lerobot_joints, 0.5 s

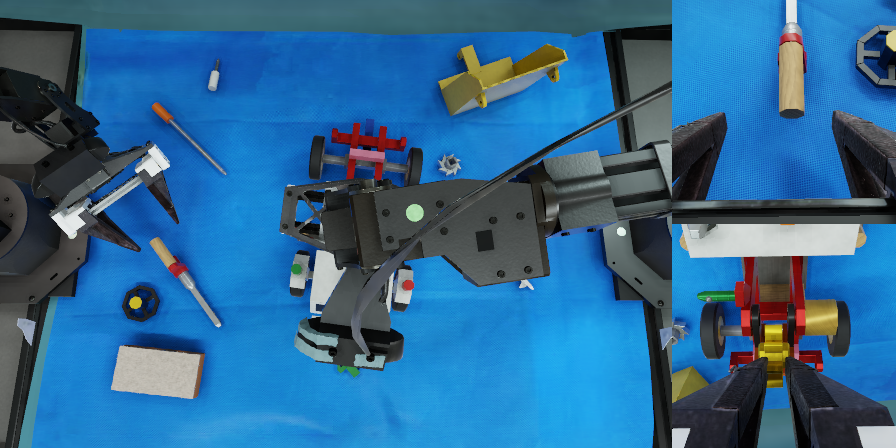R joints 9 22 -18 -15 90 -73, -15 -13 177, 27 -2 -96, 13 99 1, 9. L joints 52 -3 70 -64 64 155, -5 264 44, -64 -52 -56, -62 78 -2, 59. Camera -136 20 657, 23 -1 -97, 1 -100 1
{"right_j1.pos": 9.0, "right_j2.pos": 21.5, "right_j3.pos": -18.3, "right_j4.pos": -15.5, "right_j5.pos": 90.1, "right_j6.pos": -73.2, "right_grip.pos": 15, "left_j1.pos": 51.7, "left_j2.pos": -3.4, "left_j3.pos": 69.7, "left_j4.pos": -63.6, "left_j5.pos": 63.8, "left_j6.pos": 154.8, "left_grip.pos": 94}

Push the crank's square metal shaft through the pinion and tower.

{"right_j1.pos": 9.0, "right_j2.pos": 21.4, "right_j3.pos": -18.2, "right_j4.pos": -15.3, "right_j5.pos": 90.1, "right_j6.pos": -73.1, "right_grip.pos": 0, "left_j1.pos": 51.1, "left_j2.pos": -1.3, "left_j3.pos": 70.0, "left_j4.pos": -63.6, "left_j5.pos": 63.6, "left_j6.pos": 154.2, "left_grip.pos": 96}
